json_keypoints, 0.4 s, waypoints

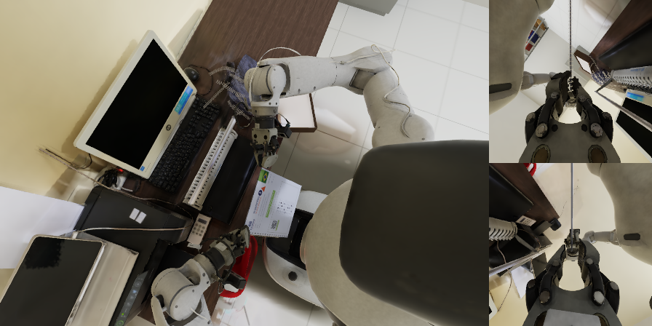R 289 -127 266, -35 81 -47, -80 1 60, 23. L 266 78 234, -40 -76 -51, 79 -1 -61, 2. Camera 275 53 960, 10 -23 -97, -92 -39 0
{"right": {"points": [330.4, -224.1, 323.0, 305.7, -127.3, 253.2, 271.4, -126.9, 279.1]}, "left": {"points": [314.4, 168.5, 295.3, 274.5, 77.5, 227.1, 257.2, 77.6, 240.6]}}

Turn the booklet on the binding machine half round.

{"right": {"points": [316.9, -281.2, 334.4, 338.4, -202.1, 244.0, 301.8, -184.3, 261.9]}, "left": {"points": [290.1, 172.5, 231.8, 264.8, 66.9, 179.9, 251.1, 64.9, 194.3]}}
